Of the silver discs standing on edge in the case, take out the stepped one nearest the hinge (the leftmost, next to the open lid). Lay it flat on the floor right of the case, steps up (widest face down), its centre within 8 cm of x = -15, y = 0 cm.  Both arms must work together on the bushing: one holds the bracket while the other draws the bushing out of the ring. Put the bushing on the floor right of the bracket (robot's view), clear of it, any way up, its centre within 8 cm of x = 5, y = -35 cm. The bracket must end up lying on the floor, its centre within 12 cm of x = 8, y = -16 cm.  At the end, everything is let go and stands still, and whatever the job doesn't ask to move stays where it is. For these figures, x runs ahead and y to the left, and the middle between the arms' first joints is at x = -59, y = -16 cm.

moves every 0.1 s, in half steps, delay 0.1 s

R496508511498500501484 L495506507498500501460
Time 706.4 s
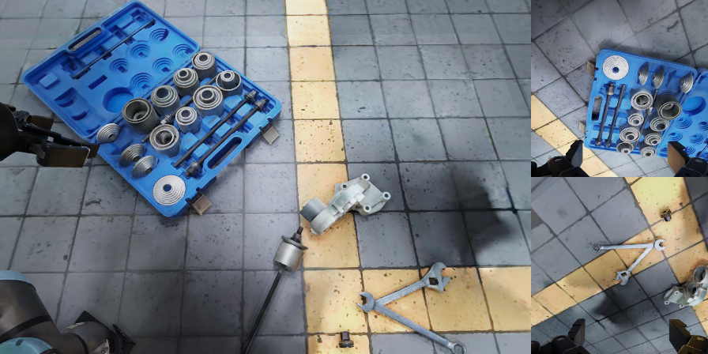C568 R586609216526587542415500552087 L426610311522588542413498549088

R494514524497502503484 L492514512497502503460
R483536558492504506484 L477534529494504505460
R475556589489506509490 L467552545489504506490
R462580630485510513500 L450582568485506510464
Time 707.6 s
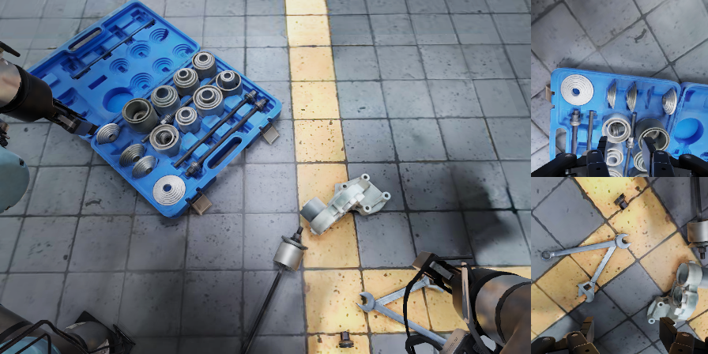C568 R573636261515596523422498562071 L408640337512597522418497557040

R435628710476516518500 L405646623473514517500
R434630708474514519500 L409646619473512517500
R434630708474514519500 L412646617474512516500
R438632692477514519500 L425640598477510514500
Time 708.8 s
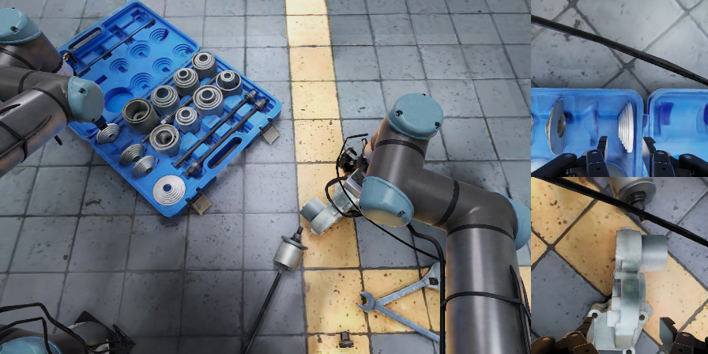C568 R557678314500600500431500573071 L388683364500600500425500566040

R497514503 L498510501
R498508501 L498506501
R498504501 L497504500
hold
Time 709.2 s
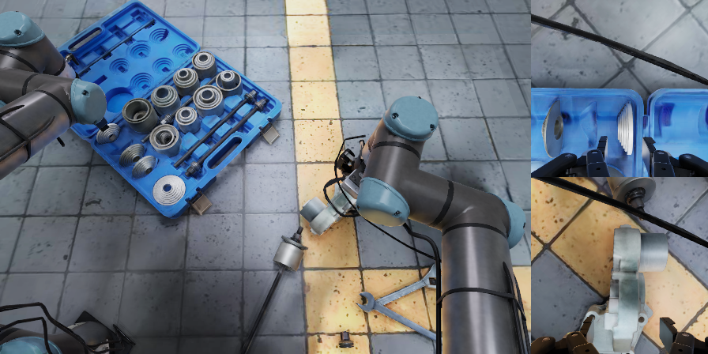C568 R557681314500600500431500573071 L387685364500600500425500566040

hold
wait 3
R502512499 L498512501
R500526497 L498524501
R500558497 L498544501
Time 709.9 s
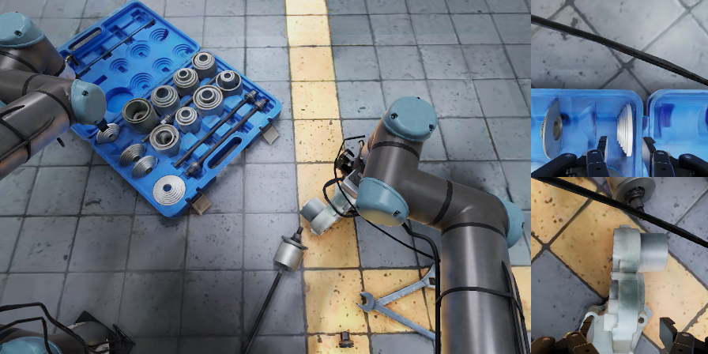C568 R557681314500600500431500573071 L387686364500600500425500566040

R500588497 L498562501
R502598499 L498568501
R502600499 L498568501
R502582499 L498556501
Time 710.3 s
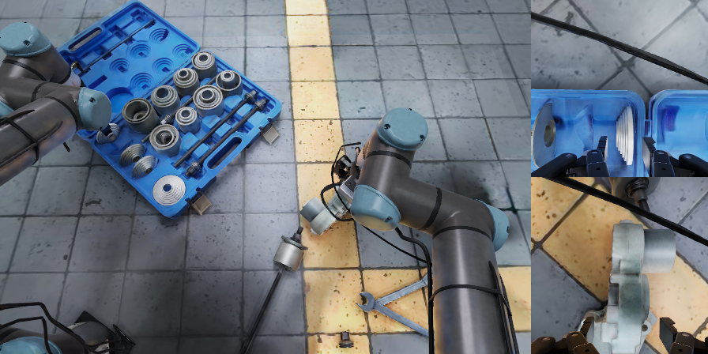C568 R557691314500600500431500573071 L387693364500600500425500566040

R502562499 L501544502
R502540499500500500460 L501528502500500500460
R502524499500500500460 L501516502500500500460
R502514499500500500460 L500508500500500500460
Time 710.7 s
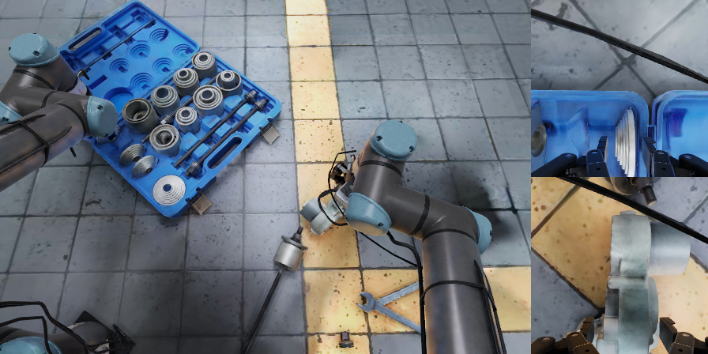C568 R557698314500600500431500573071 L387698364500600500425500566040

R502508499 L500504500
R502504499500500500460 L502502499500500500472
R500504497498500501460 L500500500500500500480
R500504497498500501460 L500500500500500500480
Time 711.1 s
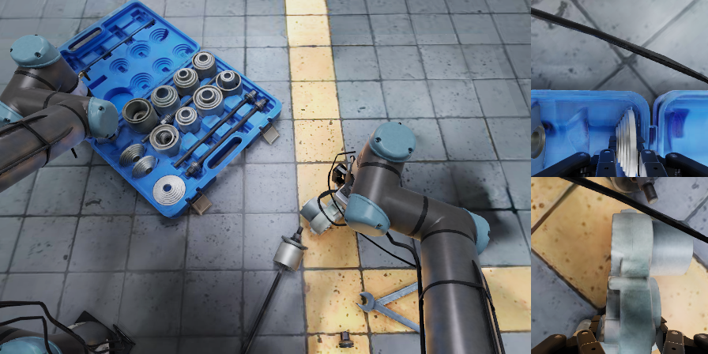C568 R557699314500600501431500573057 L387698364500600500425500566020

R500504497498500501460 L500500500500500500480
R500504497
R500504497
R500504497
R500504497
R500502497 L502494499
R499498498 L503490497
R500492500 L506480495
R501486502 L508468494
R502478506 L511448491
R503470510 L515430490
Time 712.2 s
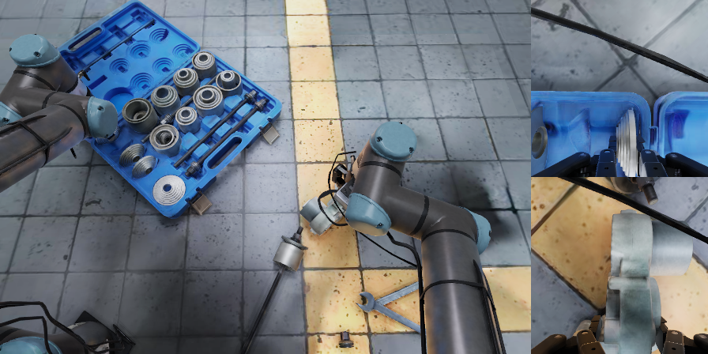C568 R557699314499600500431500573057 L387697363500600500424500566020

R506462516 L518402490
R507456521 L519380489
R507456521 L518374488
R507458521 L518374488
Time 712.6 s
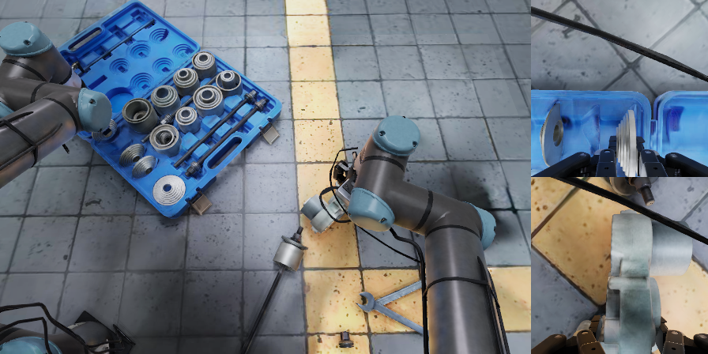C568 R558695316499600499431500573057 L389686362500600500424500566020

R504466517 L515394490
R504472515 L514414491
R503480510 L509442495
R501484507 L507462496
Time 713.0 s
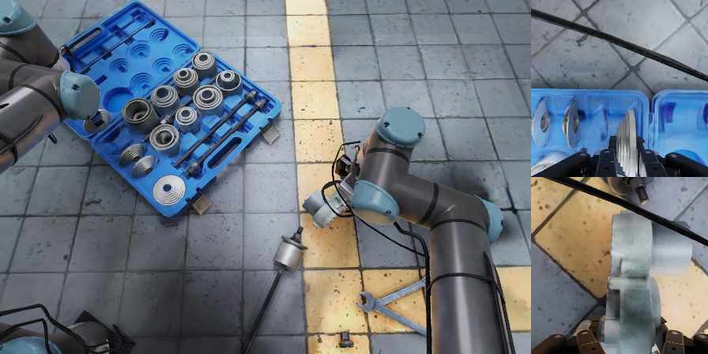C568 R558692317499600499431500573057 L390675361500600500424500566020

R501488504 L504476499
R501490504 L504484499
R500490503 L503488500
R500490503 L503490500
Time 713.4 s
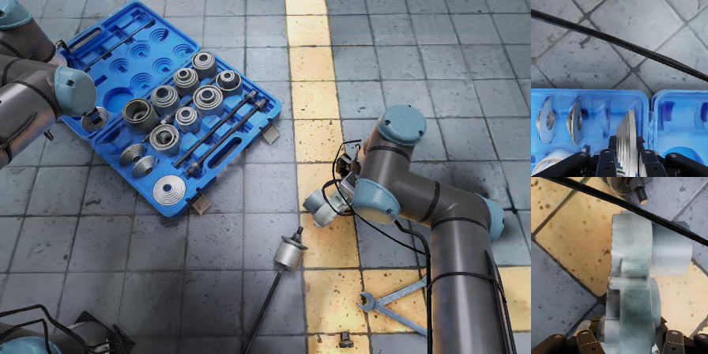C568 R558692318499600499431500573057 L391673361500600500424500566020

R500492503 L503492500
R500492503 L503492500
R500492503 L503492500
R501492504 L503494500
R501492504 L503494500
R501492504 L503496500
R500492503 L503496500
R500492503
R500494503
R501494502
R501494502
R500494500
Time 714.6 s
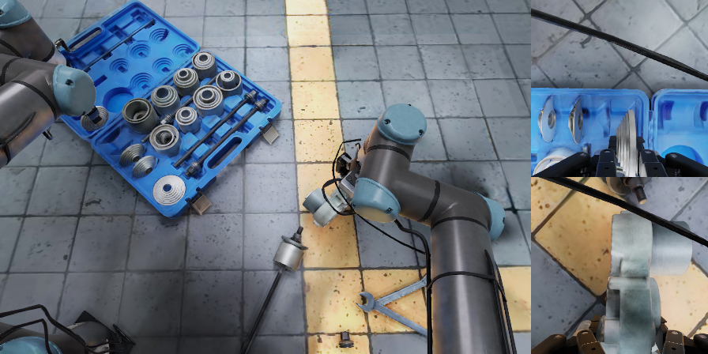C568 R558691318499600500431500573057 L391671361500600500425500566020

R500494500
R500494500
R500494500
R500494500
R501494502
R501496502
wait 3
R496498508 L508502494499500498490
R492498515 L518502488496500498490
R477500532 L546502467491500492490
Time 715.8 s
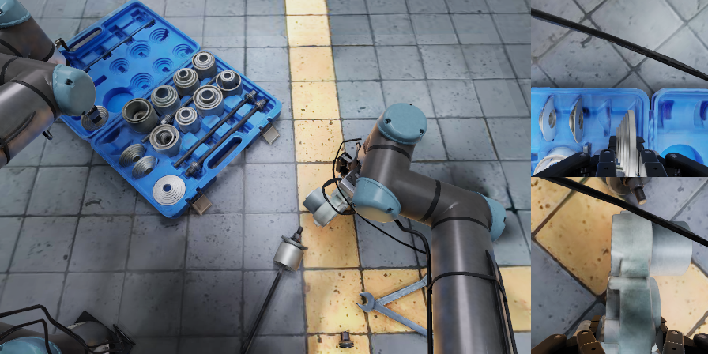C568 R558690318500600500431500573057 L391671361500600500425500566020

R464502548 L570504450487500487490
R449508571 L608504421482500481490
R436510586 L640504400477500475490
R441524583 L668506379473500470490
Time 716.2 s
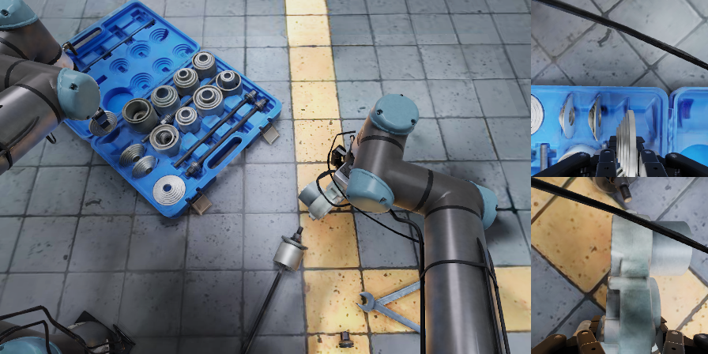C568 R554690324500600500431500573057 L399672355505600495425507565020

R446538573 L687506366470500467490
R461544550 L698506357468500464490
R476546533 L703504353467500463490
R486542517 L706504350467500463490
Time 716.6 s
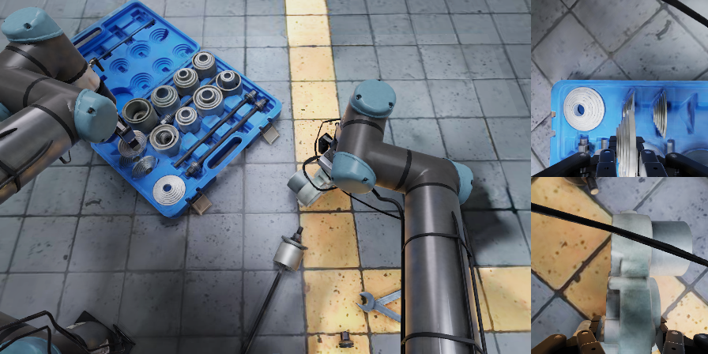C568 R548693332500600500431500573057 L421672340518597484427524564020

R495536509 L706504350467500463490
R498526504 L706504350467500463490
R498518501 L706504350467500463490
R499514498 L706514350467500463490
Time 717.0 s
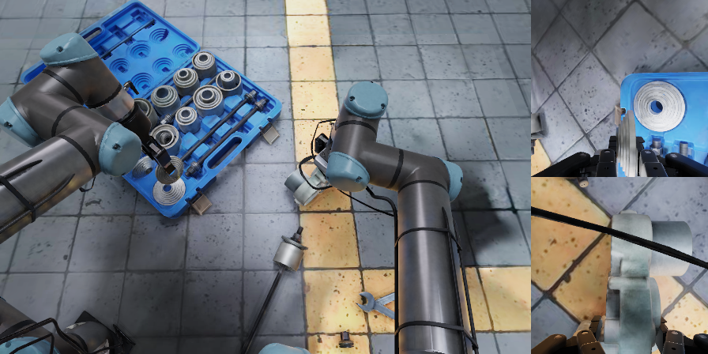C568 R547696334500600500431500573057 L446673323533590471432544559020

R499512498 L703526350467500463490
R499508498 L683560364469500466490
R500506500 L663594378473500470490
R500504500 L626624404478500477490
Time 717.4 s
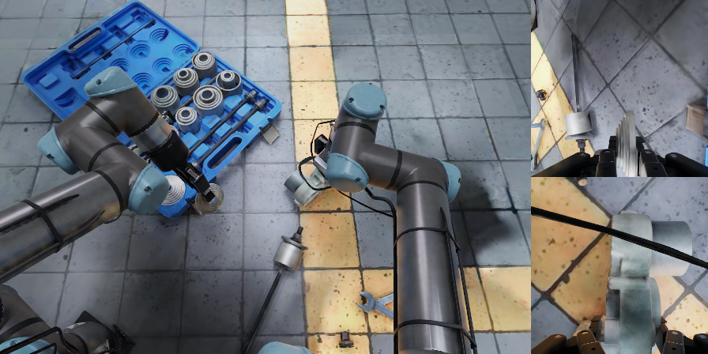C568 R547698334500600500431500573057 L473677304548578459441563551020

L592646426483500483490
L559638452488500489490
L533626468492500494490
L516596482
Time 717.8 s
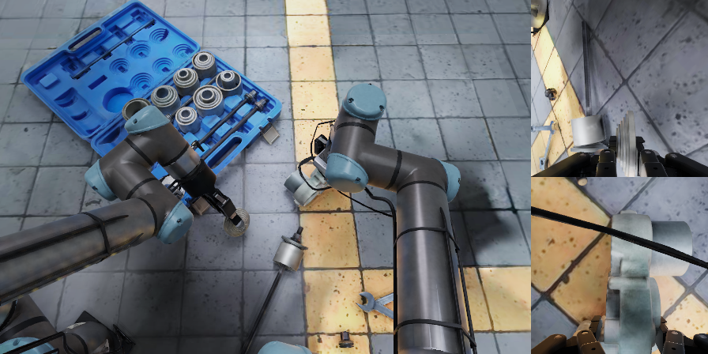C568 R547698334500600500431500573057 L483691297553572455446570547020

L507572489
L502548493500500500514
L502532496500500500510
L500522497500500500525
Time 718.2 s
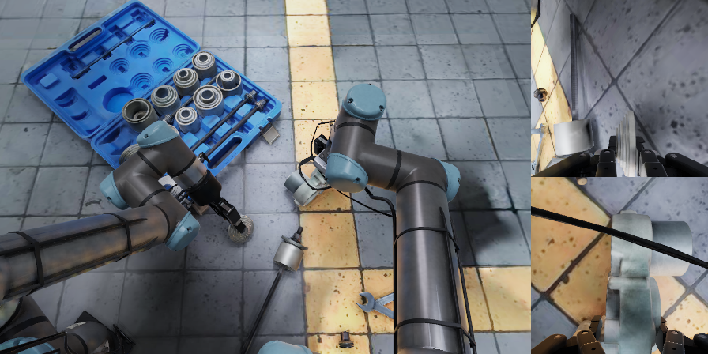C568 R547698334500600500431500573057 L485701295554571454447571546020

L499518498500500500525
L497516500500500500539
L496516501500500500529
L488512507500500500538
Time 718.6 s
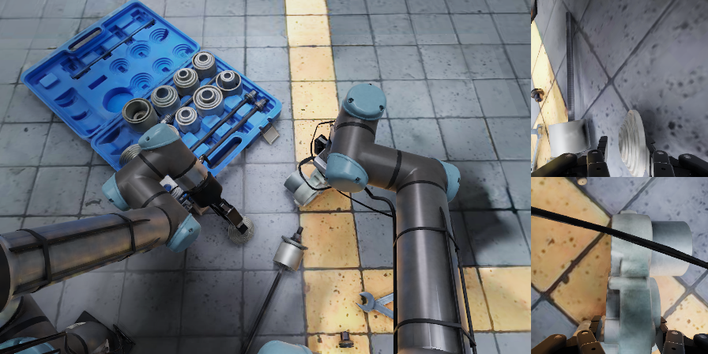C568 R547698334500600500431500573057 L485703295554571454447571546042

L482510512500500500533
L482506512498500501524
L486506509498500501518
L491504505498500501507
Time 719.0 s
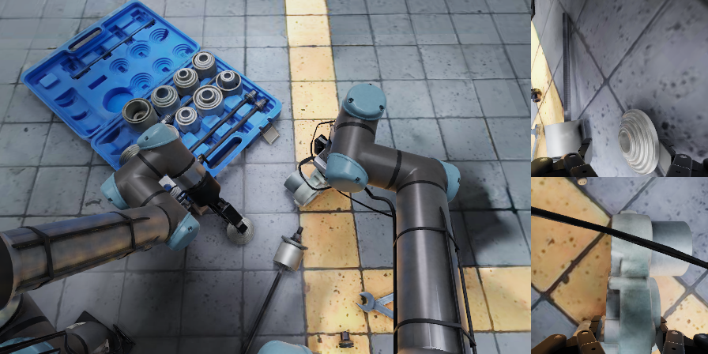C568 R547698334500600500431500573057 L484704296554571454447571546074

L494504502
L496504501
L497504500
hold
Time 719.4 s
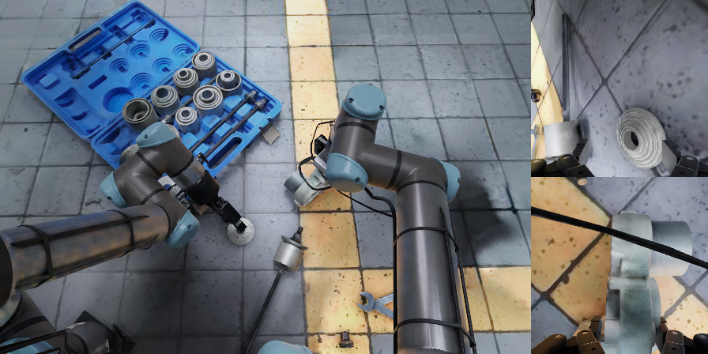C568 R547698334500600500431500573057 L483704296553571454447571546078

hold
L497490503497496503506
L495478504494494505506
L495450512487482513506
L495422519480474519506
L513422538470460530500
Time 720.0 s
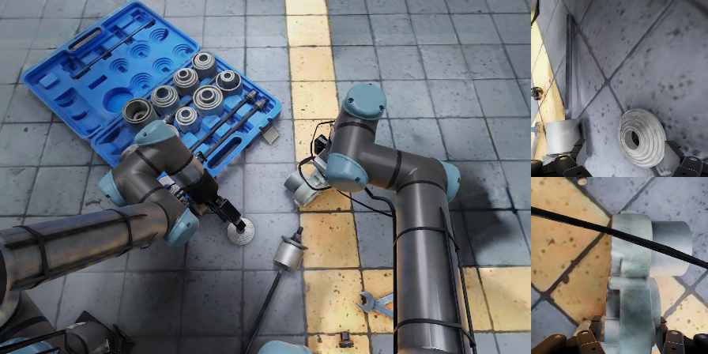C568 R547698334500600500431500573057 L483700297553571453442571541084

L532430557461448538500
L560452582450434549500
L585472603441424557500
L605490621433414563500
